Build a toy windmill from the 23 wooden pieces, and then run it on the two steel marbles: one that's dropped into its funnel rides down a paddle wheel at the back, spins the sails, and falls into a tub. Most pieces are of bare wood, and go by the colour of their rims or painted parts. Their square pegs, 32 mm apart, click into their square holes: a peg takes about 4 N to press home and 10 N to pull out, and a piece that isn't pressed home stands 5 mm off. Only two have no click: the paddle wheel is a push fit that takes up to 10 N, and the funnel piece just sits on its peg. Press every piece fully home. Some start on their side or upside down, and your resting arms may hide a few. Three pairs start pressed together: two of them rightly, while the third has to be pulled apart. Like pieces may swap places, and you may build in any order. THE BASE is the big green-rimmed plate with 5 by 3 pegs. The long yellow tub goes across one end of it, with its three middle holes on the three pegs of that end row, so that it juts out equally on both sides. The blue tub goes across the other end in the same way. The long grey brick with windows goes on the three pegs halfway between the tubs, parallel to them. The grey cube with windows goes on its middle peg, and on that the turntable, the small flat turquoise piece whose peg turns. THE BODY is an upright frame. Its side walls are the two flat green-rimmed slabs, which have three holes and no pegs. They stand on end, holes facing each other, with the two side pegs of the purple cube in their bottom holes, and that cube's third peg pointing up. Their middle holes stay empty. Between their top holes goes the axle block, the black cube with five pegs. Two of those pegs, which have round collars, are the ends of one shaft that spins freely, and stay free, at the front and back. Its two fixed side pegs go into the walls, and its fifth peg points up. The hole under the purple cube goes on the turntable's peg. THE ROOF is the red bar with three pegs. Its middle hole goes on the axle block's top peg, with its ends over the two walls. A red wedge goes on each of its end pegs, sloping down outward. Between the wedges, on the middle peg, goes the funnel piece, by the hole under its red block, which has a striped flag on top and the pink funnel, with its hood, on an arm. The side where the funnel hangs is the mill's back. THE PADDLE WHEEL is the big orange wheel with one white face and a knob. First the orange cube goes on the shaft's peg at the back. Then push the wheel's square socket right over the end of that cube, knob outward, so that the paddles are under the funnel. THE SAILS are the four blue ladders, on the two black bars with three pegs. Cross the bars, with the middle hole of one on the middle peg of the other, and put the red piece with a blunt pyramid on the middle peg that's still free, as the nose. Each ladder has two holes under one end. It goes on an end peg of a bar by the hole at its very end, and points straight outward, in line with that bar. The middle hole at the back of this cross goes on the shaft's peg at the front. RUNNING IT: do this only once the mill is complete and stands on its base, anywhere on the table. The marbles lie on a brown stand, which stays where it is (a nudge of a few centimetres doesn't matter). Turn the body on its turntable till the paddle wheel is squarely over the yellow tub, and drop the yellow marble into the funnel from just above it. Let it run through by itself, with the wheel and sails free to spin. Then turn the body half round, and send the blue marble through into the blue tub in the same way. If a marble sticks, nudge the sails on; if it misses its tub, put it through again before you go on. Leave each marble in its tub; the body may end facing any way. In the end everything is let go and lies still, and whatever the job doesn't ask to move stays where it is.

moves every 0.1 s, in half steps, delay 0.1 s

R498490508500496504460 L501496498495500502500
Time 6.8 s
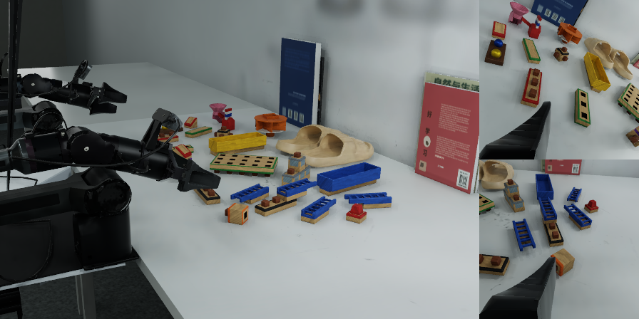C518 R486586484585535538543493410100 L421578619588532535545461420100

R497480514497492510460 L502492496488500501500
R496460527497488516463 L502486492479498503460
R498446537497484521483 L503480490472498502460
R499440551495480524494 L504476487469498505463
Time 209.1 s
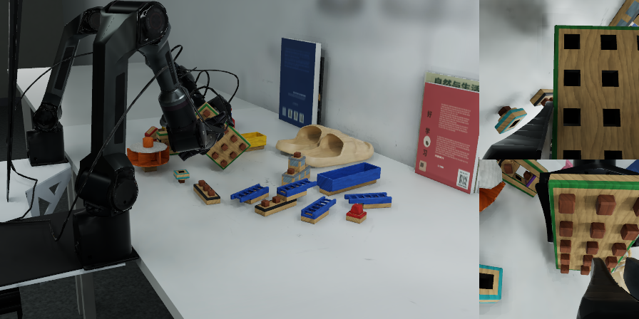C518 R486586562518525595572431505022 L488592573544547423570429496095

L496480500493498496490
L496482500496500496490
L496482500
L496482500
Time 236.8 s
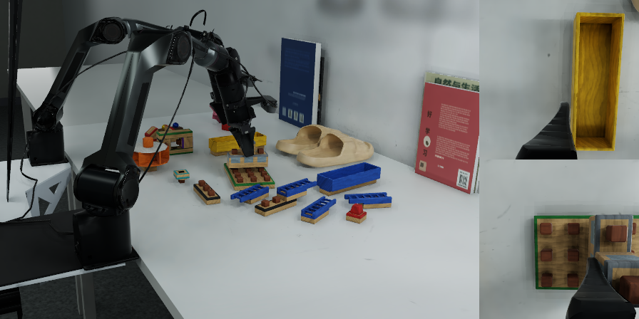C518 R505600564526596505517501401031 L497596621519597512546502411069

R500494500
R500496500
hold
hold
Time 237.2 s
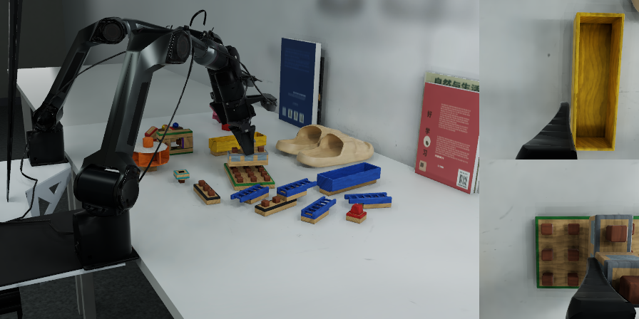C518 R505599564527596506517501401031 L497596621519597512546502411069

hold
R503504499
R503506499
R503508499
R503508499
R504508497
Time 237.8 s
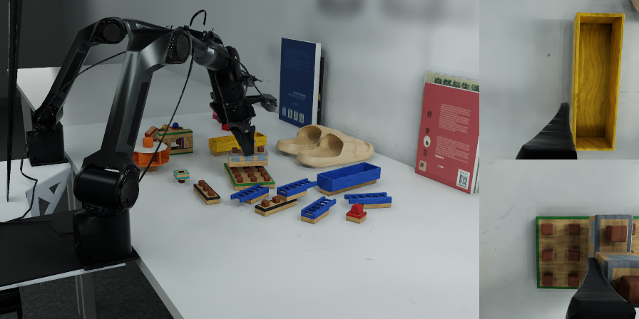C518 R505600564527596506517501401031 L497596621519597512546502411069

R504508497
R504508497
R504506497
R504506497
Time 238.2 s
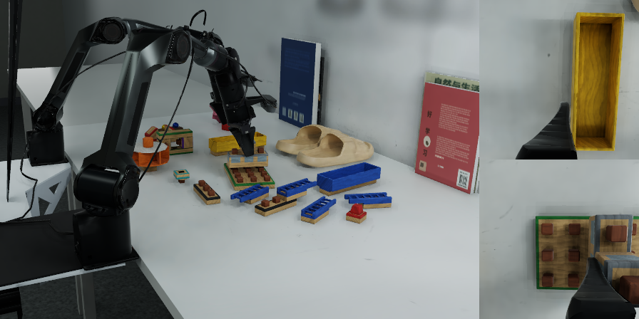C518 R505600564527596506517502401031 L497596621519597512546502411069

R504506497
R504506497
R501504498
R500504500
R500504500
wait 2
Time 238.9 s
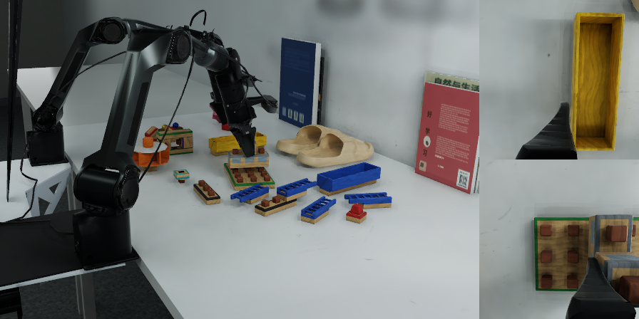C518 R505601564527596506517501401031 L497596621519597512546502411069

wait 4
R500502500
R498504499
R498506499
R498508499
R500508500
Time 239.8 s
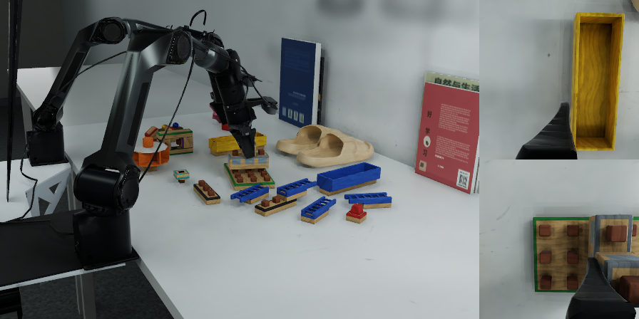C518 R505601564527596506516501401031 L497596621519597512546502411069

R500508500
R500508500
R500510500
R494530490494500504490
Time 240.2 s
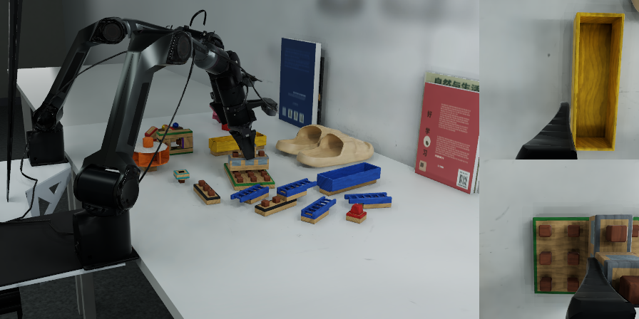C518 R505602564527596506517501401031 L497596621519597512546502411069

R487550480488502507490
R482562473484502510490
R477578464478504514490
R473588460475504514490
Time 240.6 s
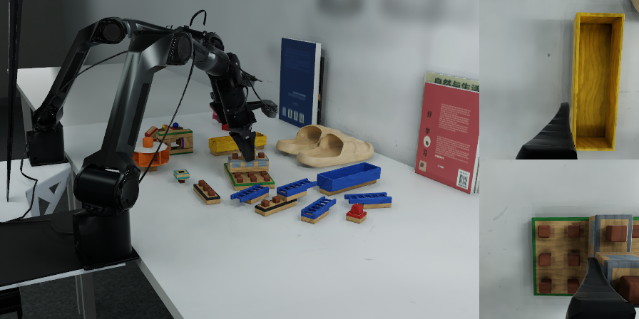C518 R505603564527596506516501401031 L497596621519597512546502411069

R469600454471504517490
R470596456474504516490
R472590457476504517490
R473586460477504515490
R473584460477502515490
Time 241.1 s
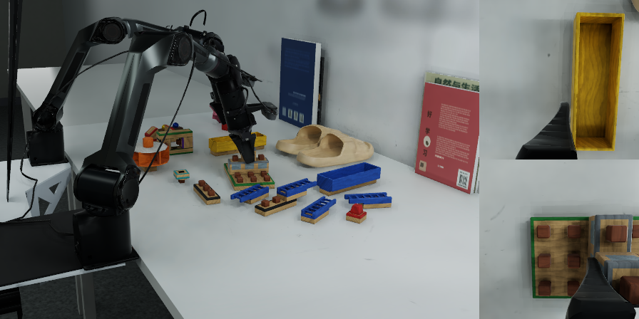C518 R505604564527596505516501401031 L497596621519597512546502411069

R473584460477502515490
R474584458477502515490
R482558473484502510490
R491530487493500505490
R496512496497500501490
R501496503503498499490
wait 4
R500500500501500498514 L505520503
R500502500500500500509 L513540506
R500500500500500500507 L514550507
L513552509
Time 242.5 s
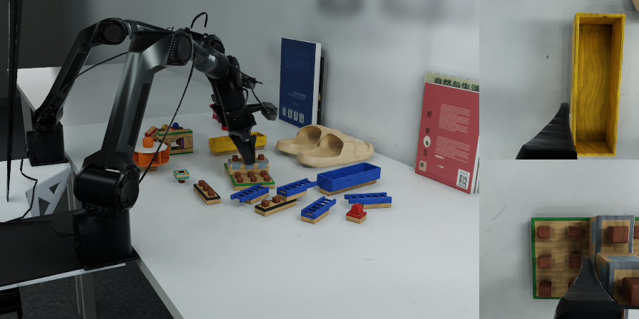C518 R505605564527596506517501401040 L499600621520597512545502411069

R487488496 L511542510
R474478494 L509532509
R452460490 L505522509
R435446488 L503518508
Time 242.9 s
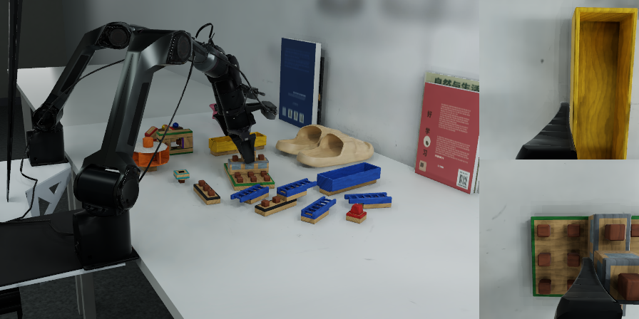C518 R503602563527596507516502401040 L500605621520597512545502411069

R461432488499492502500 L503512508
R497424487501484503500 L501510507
R512442488501484503500 L500508509
R538456492504484502500 L501506507502498501460
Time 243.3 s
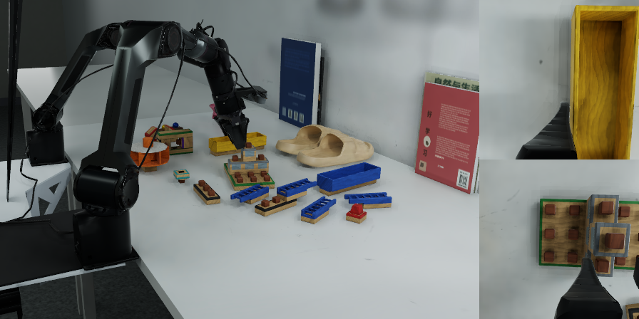C518 R500592562527596509522503403040 L500606621520597512545502411069

R556470494506482501500 L500506509502498501460
R573472496507478499500 L500504509502498501460
R581480493508478497529 L500504504502498501460
R581488493509478495529 L500504504502498501460
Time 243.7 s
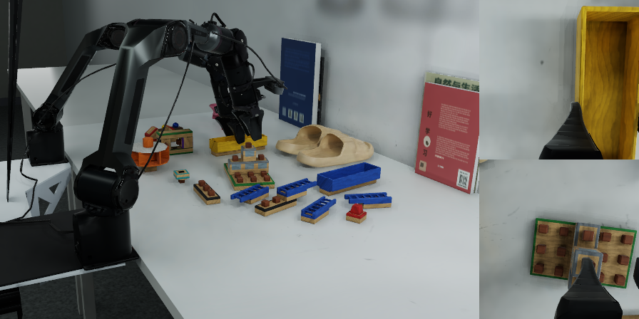C518 R510588560526596513530505405046 L500606621520597512545502411051

R581494493510478494516 L500504504502500501460
R582496491508480493500 L500504504
R583498490507482490500 L501504503
R582498487508482488500 L501504503
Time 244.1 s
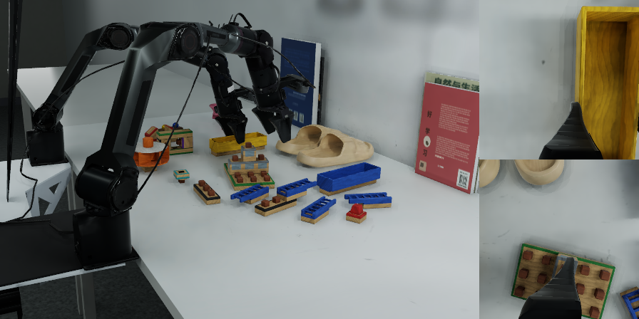C518 R526588556529594520541507409068 L500606622520597512546502411051

R581502484508482488500 L501504503
R580506482509484487500
R581508480507484486500
R578512478505486485500
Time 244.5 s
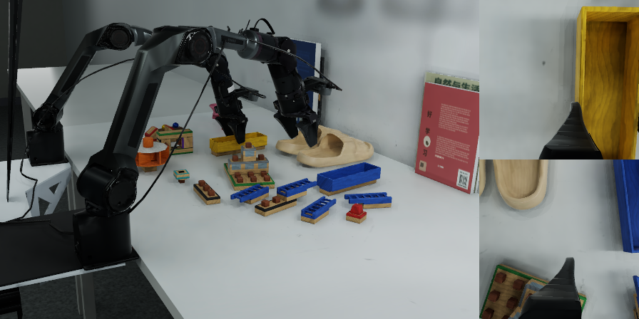C518 R539589552533591524549506413068 L500606622520597513546502411051

R572516475504486487500
R564516478504490487500
R550512485505492489500
R539516493504494493500
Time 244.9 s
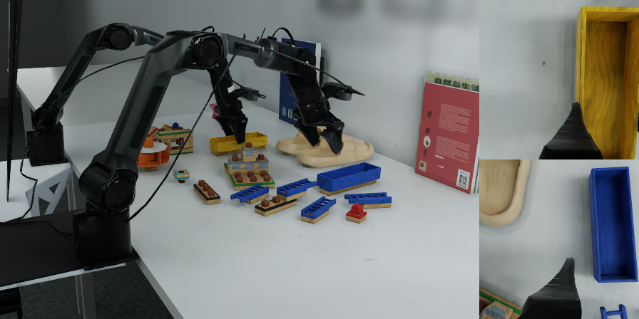C518 R551591547538588528554503416068 L500606622520597513546503411051

R530520497503494495500
R525520499
R521514502
R519510503504498497500
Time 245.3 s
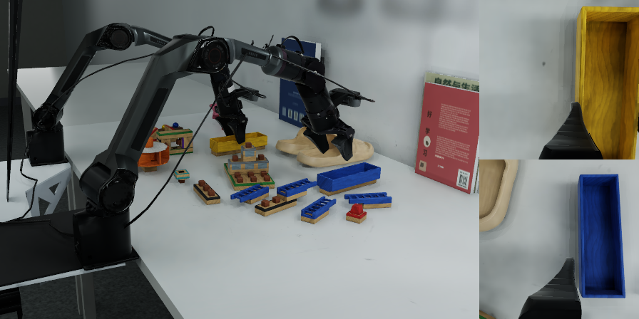C518 R556595544540587529557501418068 L500606622520597513546503411051

R514504507
R513504511
R512506512
R511508514
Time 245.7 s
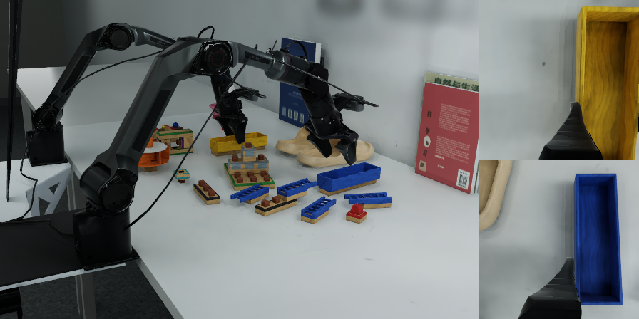C518 R558597544541587529557501418068 L500606622520597513546503411051

R509506513
R508502511
R506496510
R506494510
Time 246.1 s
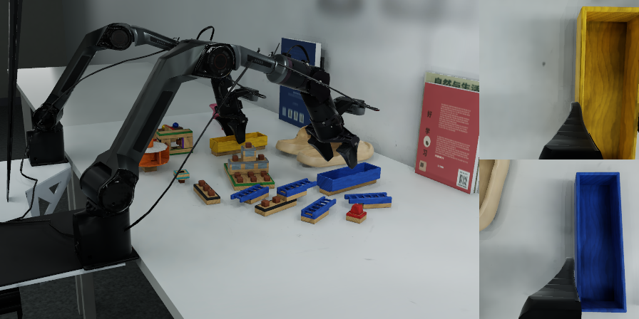C518 R558599545540587529557501418068 L500606622520597513546503411051

R505492509
R505494509
R503496508
R502498505
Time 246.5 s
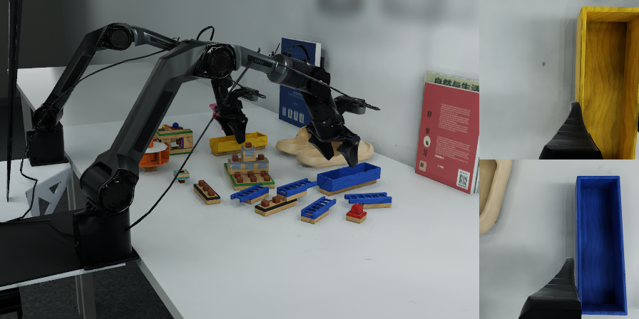C518 R559598546541586530557502418068 L500606622520597513546503411051

hold
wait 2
L500488496
L500474491
L507466468500508500490
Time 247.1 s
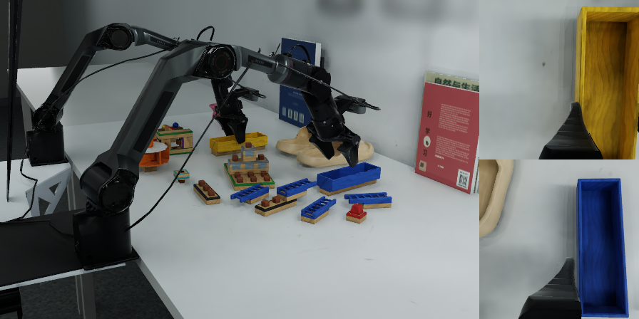C518 R559598546541586531557502418068 L501606622520597513545503411051

L511458441498512499490
L514450418497516496490
L515444398496518496490
L515438398496518494490
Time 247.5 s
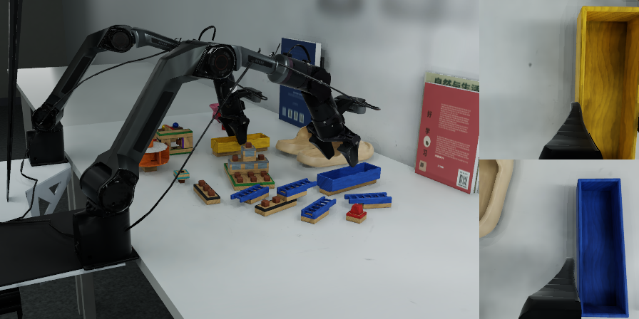C518 R559598546541586531557502418068 L502605617519597513539505408051

L512436399495516493490
L507434399495516493490
L506436398495516493490
L501438398495518493490
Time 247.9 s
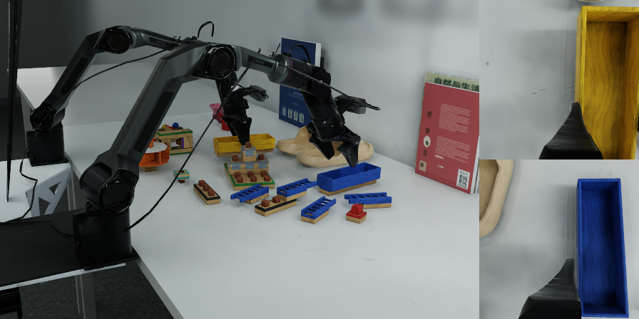C518 R559598546541586531557502418068 L504601601521597511527505404051

L499442403495516493490
L496444413492514494490
L495446424492510494490
L493454437494508495490
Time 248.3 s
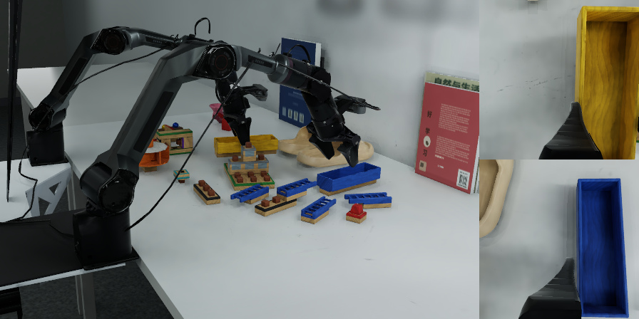C518 R559598546541586531557502418068 L505598591522597509519505402051

L492464445493506496490
L492468449493504496490
L491468455493504496490
L492466458493502496490
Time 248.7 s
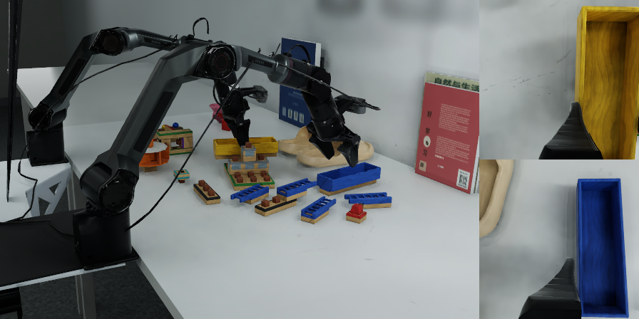C518 R559598546541586531557502418068 L504599586522597508514505401051

L491470464493500496490
L490476471493500496490
L490480475493498496490
L492478476493498496490
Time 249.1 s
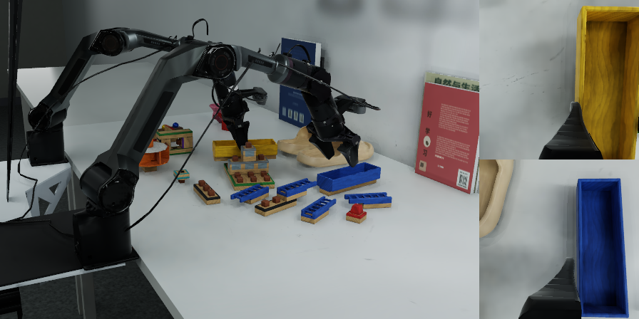C518 R559598546541586531557502418068 L504599584522597508513505401051

L492478476493498496490
L492478476493498496490
L492478476493498496490
L492478476494498499490
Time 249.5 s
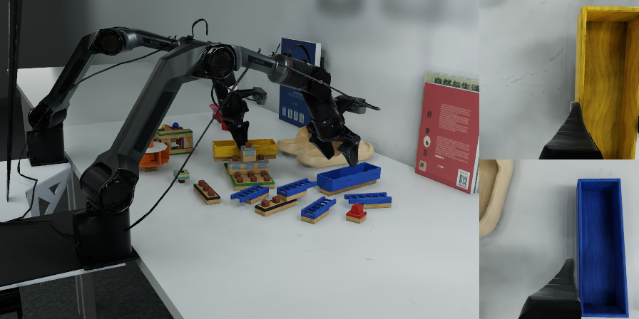C518 R559598546541586531557502418068 L504599584522597508513505401051

L492478476494498499490
L491478478494498499490
L493480483
L496480494
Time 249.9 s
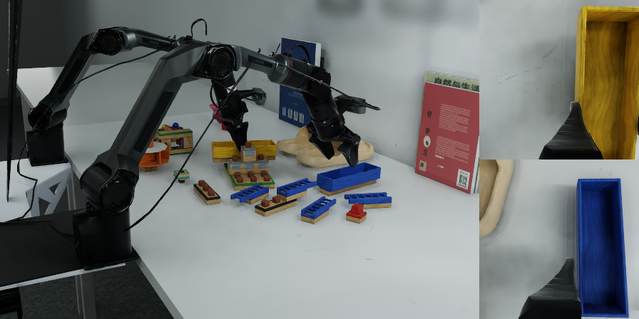C518 R559598546541586531557502418068 L503599581522597506513503401051

L499484502
L501486503
L504490502
L504494502
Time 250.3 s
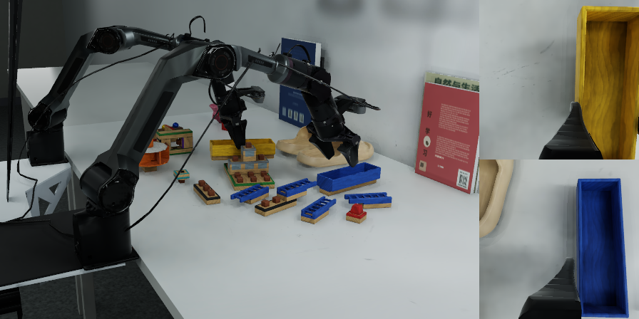C518 R559598546541586531557502418068 L502597581522597505513502401051

L504496502
L504496502
L504496502
hold
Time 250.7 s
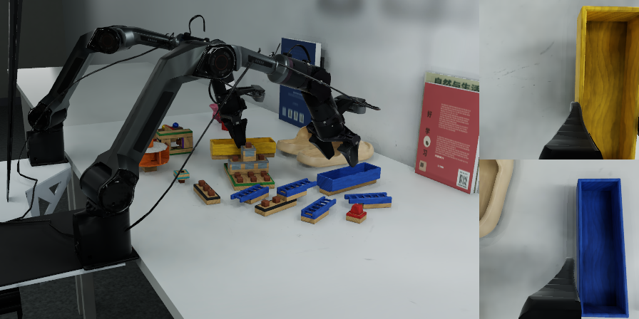C518 R559598546541586531557502418068 L503597581522597505513502401051

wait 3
L501504503
L499508502
L500510500
L500512500
L500512500
L500514500
L502512501
L502512501
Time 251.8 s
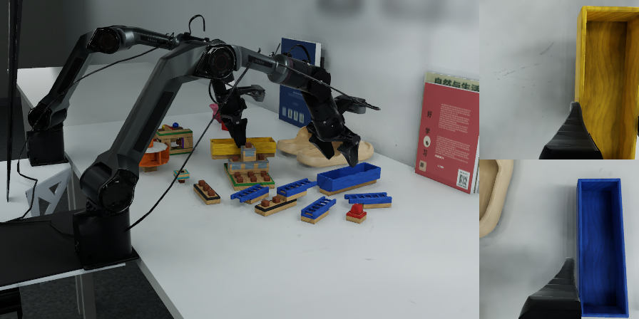C518 R559598546541586531557502418068 L503597581522597505513502401051

L502510501
L502510501
L500510500
L500508500
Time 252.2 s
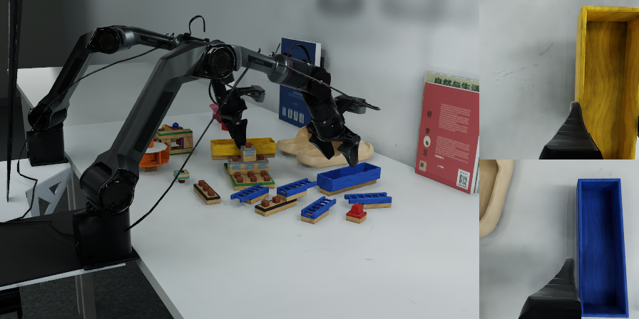C518 R559598546541586531557502418068 L503598580523597505513502401051

L500504500
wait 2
L499504502
L499506502
L499508502
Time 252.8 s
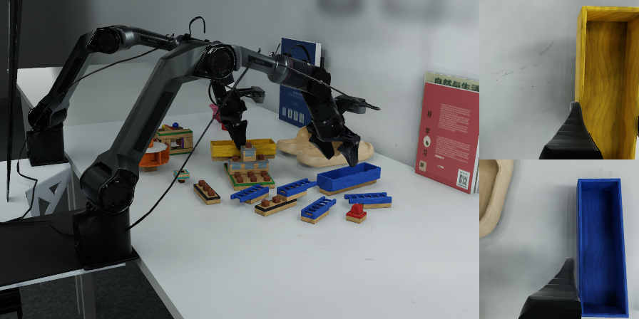C518 R559598546541586531557502418068 L503598580523597505513502401051

L500508500
L500508500
L500508500
L500508500
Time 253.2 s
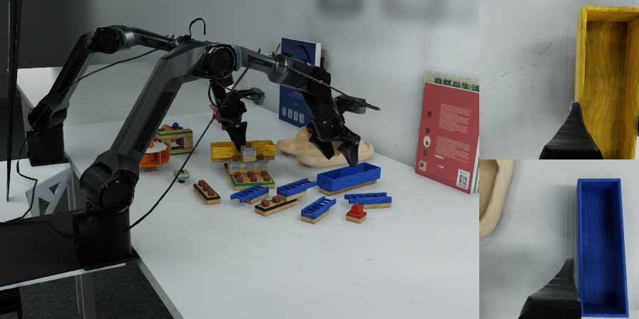C518 R559598546541586531557502418068 L503599580523597505513502401051

L502510501
L487536503501498512490
L473564505503498521490
L462582506505498527490
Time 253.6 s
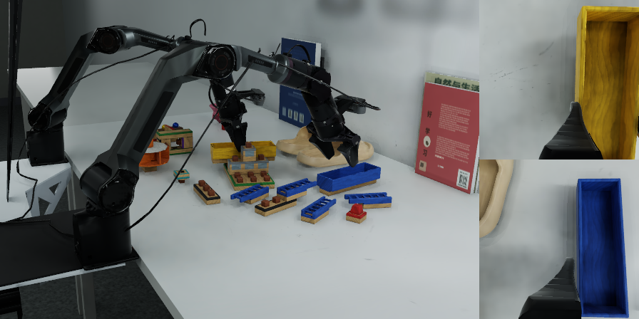C518 R559598546541586531557502418068 L503601581522597505514502401051

L452590507505498531490
L445604508505498536490
L437616511506498541490
L440610508506500538490
L440606508506500537490
L440606508506500537490
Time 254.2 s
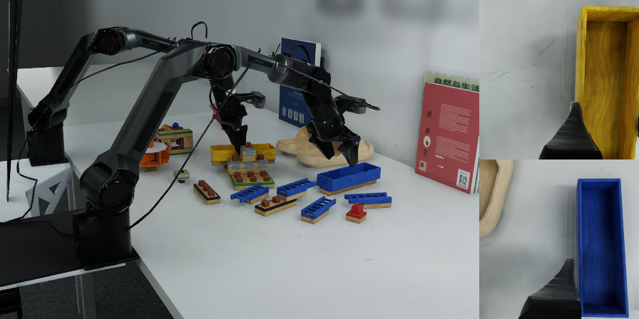C518 R559598546541586531557502418068 L503601581522597505514502401051

L441604507506500537490
L440602508506498537490
L442600509506498537490
L463566506504500524490
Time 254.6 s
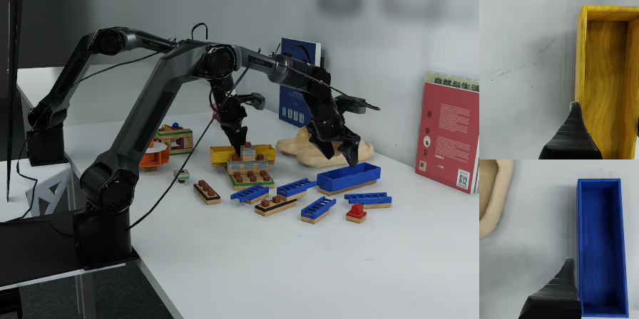C518 R559598546541586531557502418068 L503602581521598505514502401052

L485534504501500512490
L497512501501500503490
L507490499500502496490
L504494500
L503498499
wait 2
R508518506 L503500499501500498514
R516536512 L503500499501500498509
R520542514 L503500499501500498506
R520542514
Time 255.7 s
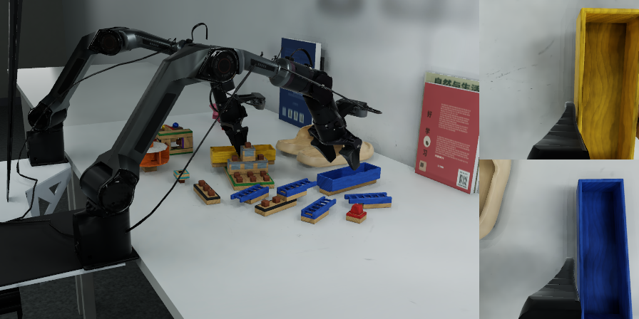C518 R561603547541586530557502418068 L503602581522597505514502401060

R516530512 L493486501
R513522509 L488470501
R510514507 L481448502
R506508505 L476426504498500499500
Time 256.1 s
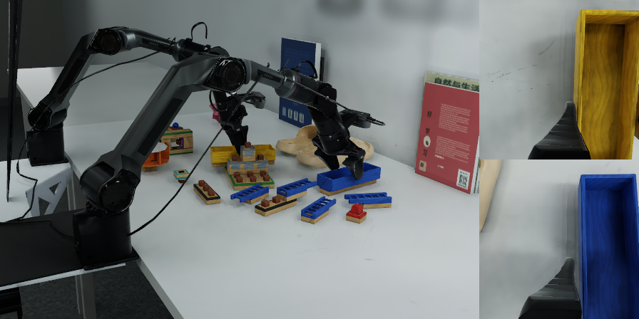C518 R563608548541586530557502418068 L502600581522597505514502401060

R504504504 L472410506499502493500
L473404509499502488500
L472412511499502488500
R500498500501500498460 L465422516498504486500
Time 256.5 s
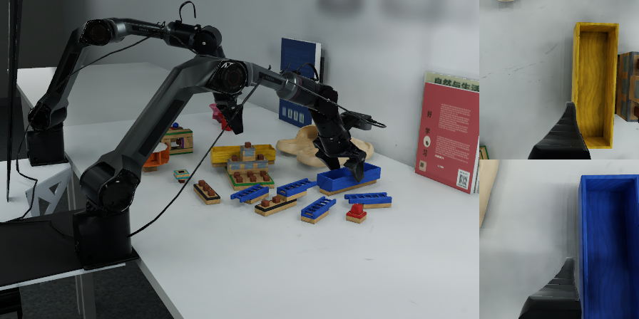C518 R564608549541586530557502418068 L500586582528596504515500401060

R500498500501500498460 L456428521497506483500
R500500500501500498460 L461436521498506481500
R498500499500500500460 L463458524497506474500
R498500499500500500460 L461478525495506469500
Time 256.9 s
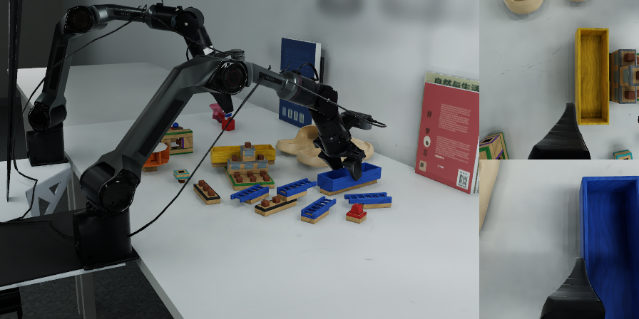C518 R564608549541586531557502418052 L493574585539592503512498401060

R498500499500500500460 L462500523495506469500
L469508518494506471500
L476510513494506475500
L485504508497504483500
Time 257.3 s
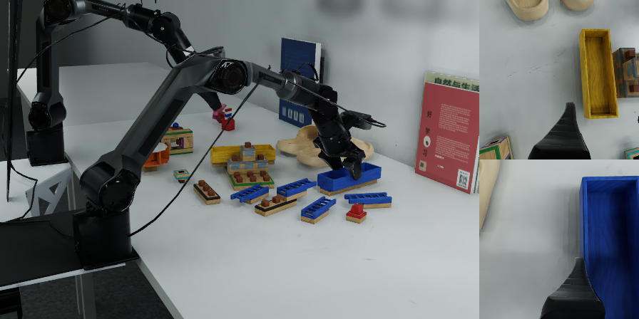C518 R564608549541586531557502418052 L487575589552585499509494401060

L488502507497504487500
L488502505498502490500
L488506507498502490500
L488506505498502490500
